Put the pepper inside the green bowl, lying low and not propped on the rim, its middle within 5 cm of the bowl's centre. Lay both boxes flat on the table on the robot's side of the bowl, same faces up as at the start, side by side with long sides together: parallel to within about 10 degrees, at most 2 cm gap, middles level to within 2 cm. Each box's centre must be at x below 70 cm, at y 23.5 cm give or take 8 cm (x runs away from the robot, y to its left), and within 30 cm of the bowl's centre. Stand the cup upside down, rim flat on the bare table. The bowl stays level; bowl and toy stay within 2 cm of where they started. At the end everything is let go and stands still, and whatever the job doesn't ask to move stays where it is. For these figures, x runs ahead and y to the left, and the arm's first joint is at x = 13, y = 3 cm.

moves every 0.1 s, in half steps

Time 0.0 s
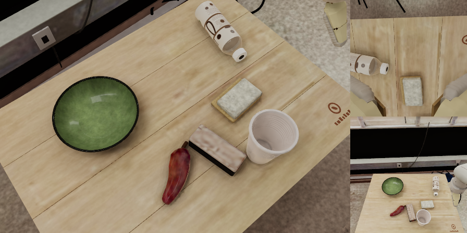C563 R566623376499599516561514422147e632524305

R489504491498490499460
R478508483498480496460
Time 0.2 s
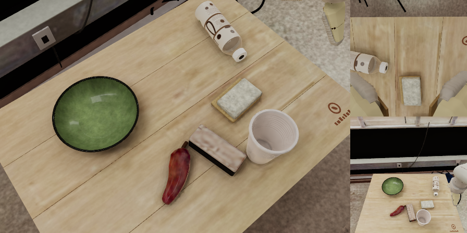C563 R565624375499599516565513425123e631524305

R454520461497460495462
R437528448496444492482
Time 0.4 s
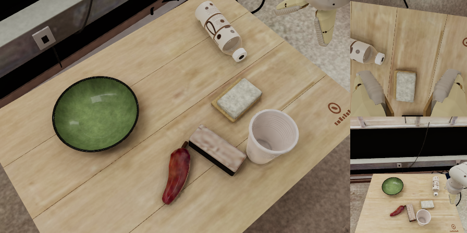C563 R561626371499599515577510437099e629524307

R423534436493432492493
R416536429492426491500
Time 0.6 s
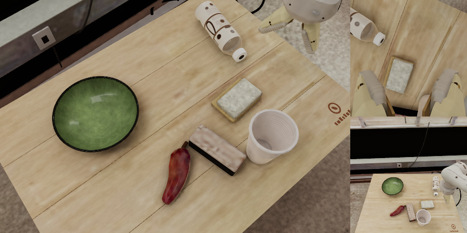C563 R555628366498599513588508452095e627525308

R416538426492426491500
R415538427493426492500
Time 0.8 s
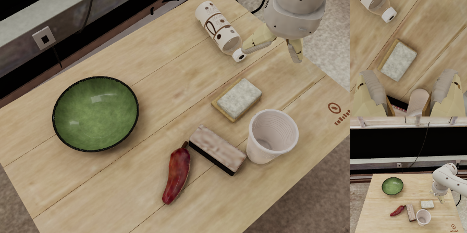C563 R545632357499600509599503484095e621527312

R417540427495426493500
R419542426492426494500
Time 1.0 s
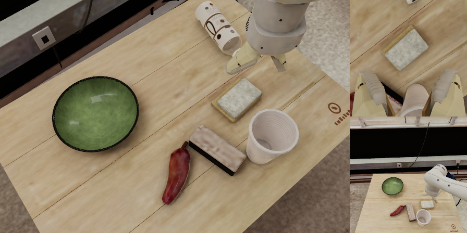C563 R537636350499600507599500511095e616529316

R417542424491426495500
R418544423492426497500
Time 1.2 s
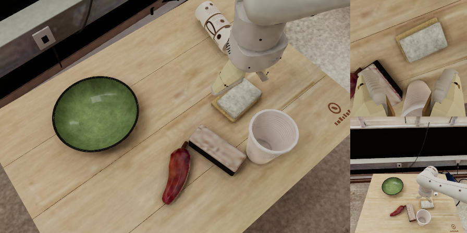C563 R529640342499600504593500538095e610531319

R423548424494428498500
R424552422494428498500
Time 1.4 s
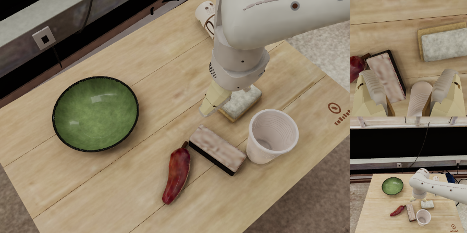C563 R522645335499600502579500561095e603534322

R444550433494444498500
R461548443496460499500
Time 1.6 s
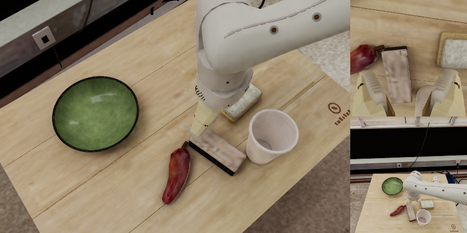C563 R517650329499600500567500574095e598537325

R482544471497480500500
R493540487498494499500
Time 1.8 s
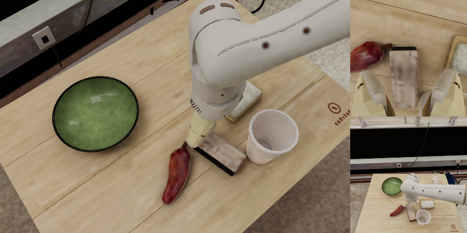C563 R515654326499600499563501578095e595539326

R502524497
R501510496
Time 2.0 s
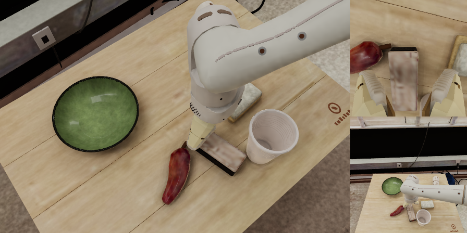C563 R515656326500600499563501578095e595540327

hold
hold
R509510489
